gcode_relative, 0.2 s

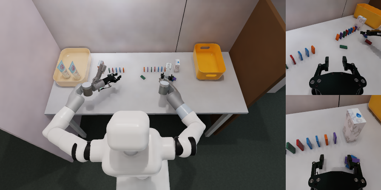R 632 -258 57, 82 -25 -52, -29 -96 1, 59. L 585 122 135, 64 -70 -31, -68 -71 20, 35. Camera -193 -46 1184, 50 -1 -87, -3 -100 -1

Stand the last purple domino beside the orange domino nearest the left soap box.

T1 G91 G1 X-2.3 Y-10.4 Z-0.5 A-0.2 B0.3 C-3.7 S59.8
T2 G91 G1 X0.5 Y-0.3 Z-0.1 A0.0 B0.0 C0.0 S35.4
